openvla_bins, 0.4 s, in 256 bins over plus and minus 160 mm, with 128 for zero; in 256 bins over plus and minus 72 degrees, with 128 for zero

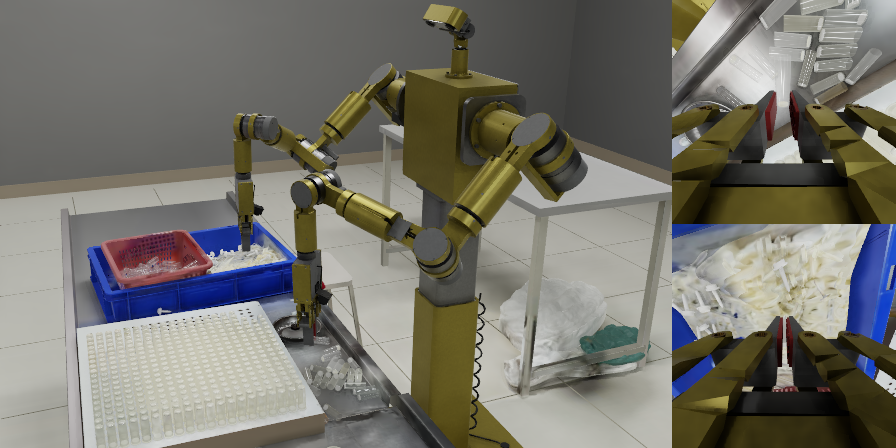R -255 60 2083, -1 94 35, 23 34 -91, 3. L -59 258 1690, 3 93 37, -26 36 -90, 14. Camera 894, 0 -94 -34

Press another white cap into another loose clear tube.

138 91 88 117 74 122 0 127 86 147 141 68 97 23
